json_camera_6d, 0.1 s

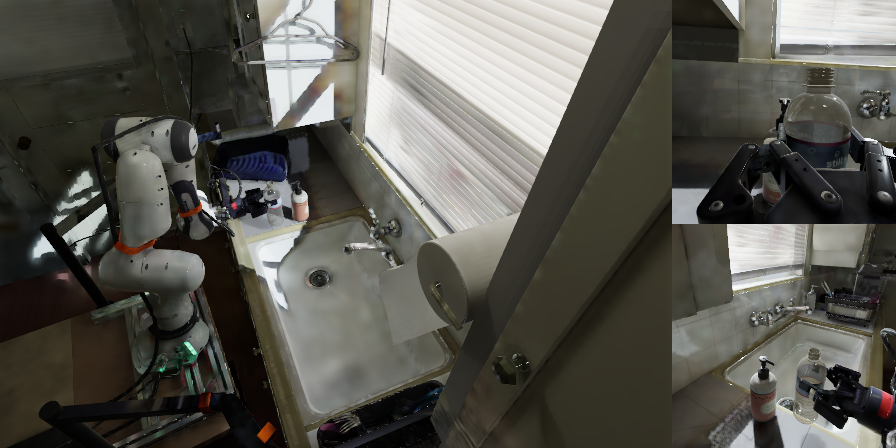R -234 -102 1431, 94 -31 16, 33 63 -70, 63. Camera 1091, 0 -72 -70
{"arm": {"position": [-0.234, -0.102, 1.431], "rotation": [-0.117, -0.706, -0.698, 0.331, 0.635, -0.698], "gripper": 0.063}}

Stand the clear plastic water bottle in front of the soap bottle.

{"arm": {"position": [-0.241, -0.102, 1.464], "rotation": [-0.091, -0.687, -0.721, 0.371, 0.648, -0.665], "gripper": 0.063}}
